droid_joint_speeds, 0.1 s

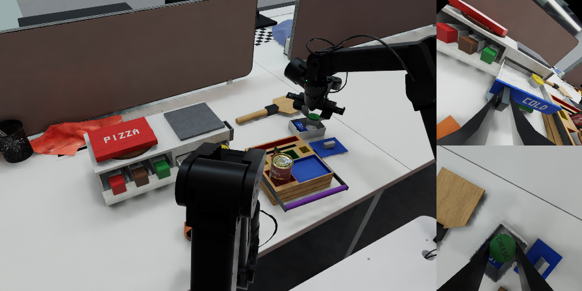R joints 9 127 105 -57 26 69, 475 -291 55, 22 -39 -89, -87 -49 0, 41. L joints -41 109 17 83 -42 -32, 339 154 68, 98 0 -19, 8 -89 44, 19. Camera -113 349 631, 68 -35 -65, -45 -89 0

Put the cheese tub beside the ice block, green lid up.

[-0.01, 0.03, -0.06, 0.10, 0.00, -0.01, 1.00, 0.00, 0.00, 0.00, 0.00, 0.00, 0.00, 1.00]
